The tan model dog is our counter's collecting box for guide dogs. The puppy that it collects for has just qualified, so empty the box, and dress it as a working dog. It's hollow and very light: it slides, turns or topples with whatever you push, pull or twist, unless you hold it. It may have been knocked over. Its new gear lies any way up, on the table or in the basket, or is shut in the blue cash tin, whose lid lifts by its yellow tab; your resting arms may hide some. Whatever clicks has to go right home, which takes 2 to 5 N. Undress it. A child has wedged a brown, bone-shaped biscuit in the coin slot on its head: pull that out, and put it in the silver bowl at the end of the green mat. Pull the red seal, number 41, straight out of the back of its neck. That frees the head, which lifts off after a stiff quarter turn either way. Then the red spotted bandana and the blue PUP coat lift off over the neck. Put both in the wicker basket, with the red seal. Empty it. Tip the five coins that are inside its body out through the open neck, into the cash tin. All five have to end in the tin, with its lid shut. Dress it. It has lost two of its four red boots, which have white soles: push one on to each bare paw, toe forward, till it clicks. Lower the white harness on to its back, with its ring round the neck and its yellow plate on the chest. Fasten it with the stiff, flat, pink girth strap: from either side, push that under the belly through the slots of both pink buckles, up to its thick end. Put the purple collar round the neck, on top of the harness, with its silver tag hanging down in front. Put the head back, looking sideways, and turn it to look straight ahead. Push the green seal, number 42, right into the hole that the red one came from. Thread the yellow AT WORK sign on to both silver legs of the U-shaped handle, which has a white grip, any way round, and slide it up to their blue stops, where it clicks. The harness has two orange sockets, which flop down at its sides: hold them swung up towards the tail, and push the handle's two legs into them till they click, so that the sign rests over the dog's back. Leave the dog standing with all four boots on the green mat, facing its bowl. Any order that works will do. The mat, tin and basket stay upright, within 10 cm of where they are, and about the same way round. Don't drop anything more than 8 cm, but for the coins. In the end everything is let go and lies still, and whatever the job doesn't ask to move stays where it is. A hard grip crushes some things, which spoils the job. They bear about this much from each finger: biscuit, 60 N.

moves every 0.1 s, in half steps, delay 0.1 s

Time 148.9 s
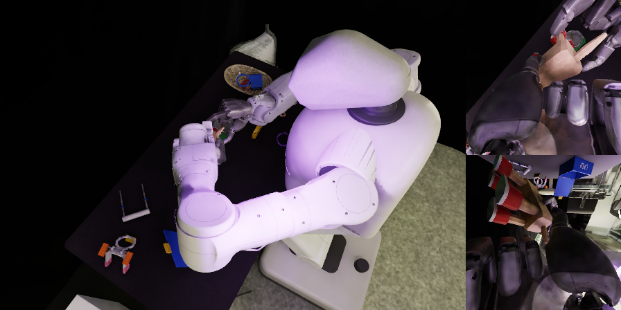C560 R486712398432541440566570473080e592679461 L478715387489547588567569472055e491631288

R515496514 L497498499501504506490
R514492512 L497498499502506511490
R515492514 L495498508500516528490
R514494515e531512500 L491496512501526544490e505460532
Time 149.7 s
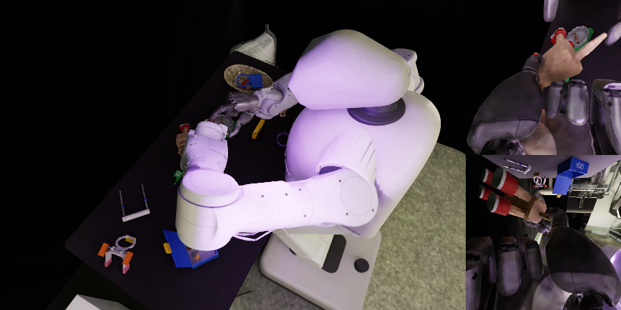C560 R492710404432542440566570473080e603682463 L476714392500541591512590459055e491622297

R511502522 L490506511496546544490
R511500522e524510497 L489508509496546544490
R510500520e526514496 L490510506495548543490
R510504517 L490512506491550540490
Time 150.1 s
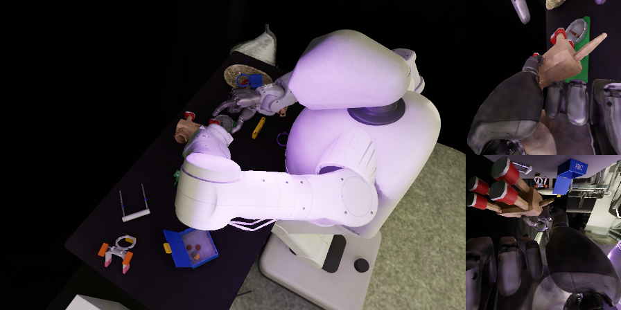C560 R494709408432541440566570473080e607682463 L475716396517545587466586462055e492619306

R508502516 L487512505489550539490
R508502516 L486512504486550539490
R507500515 L485514502483550538490
R505500513e516510495 L485514502483550538490e515482552
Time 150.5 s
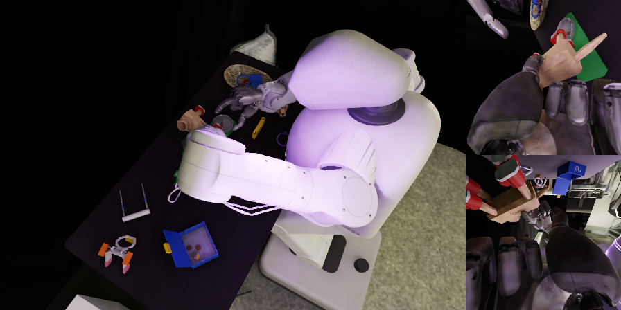C560 R496710411432542440566570473080e610682463 L473718400533559573430568477055e493616316

R506500510e515512493 L484516500481550539490e517484552
R506504510 L483518499479550538490
R504502507 L480518498474550539490
R503502505 L479518496474548539490
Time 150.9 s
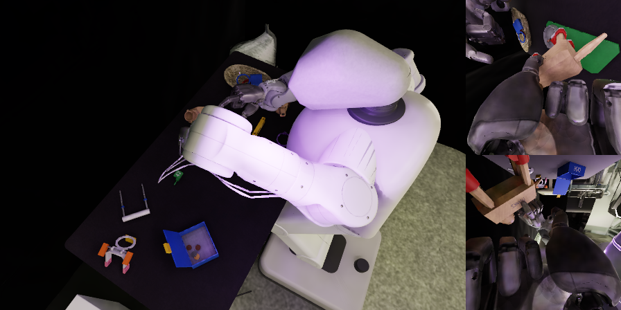C560 R496710413432542440566570473080e612683463 L472722404538577551410542503055e496615329

L477518497473546540490
L475518497471546541490
Re508514493 L475518497471546541490e528498551
Re509514492 L472516496470542544490e525502541
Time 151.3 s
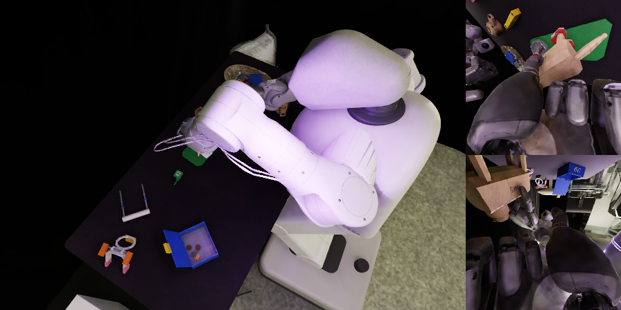C560 R497709413431541440566570473080e612683463 L472728408528593524408519534055e502616342

L469514495472536543490
L468514493471534541490
L468510489476526533490
L467502487481516527490e504502507
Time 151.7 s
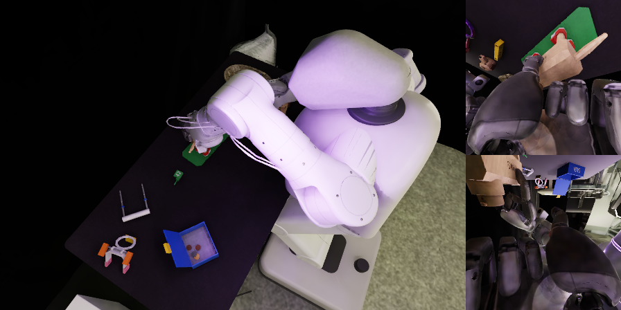C560 R497710413431541440566570472080e613684462 L472733411507600505418503557055e506618350

L466494483487506517490e494496490
L469490476491496508490
L471488478492496507490
L471488478492496507490
